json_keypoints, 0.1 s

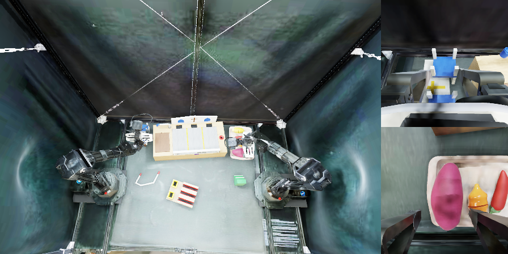R 210 -315 82, 0 -1 -100, 100 -2 0, 65. L 321 294 88, 79 -3 -61, -1 -100 4, 44. Camera -198 29 1249, 43 -2 -90, 2 -100 3
{"right": {"points": [210.6, -314.3, 202.0, 168.0, -314.2, 82.1, 252.6, -315.7, 81.9]}, "left": {"points": [225.3, 298.1, 160.9, 320.2, 262.6, 89.2, 320.8, 326.2, 86.8]}}

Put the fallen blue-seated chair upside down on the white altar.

{"right": {"points": [210.4, -314.3, 201.7, 167.7, -314.3, 81.8, 252.5, -315.7, 81.6]}, "left": {"points": [226.3, 302.4, 148.7, 320.7, 291.2, 74.8, 320.9, 311.2, 74.7]}}
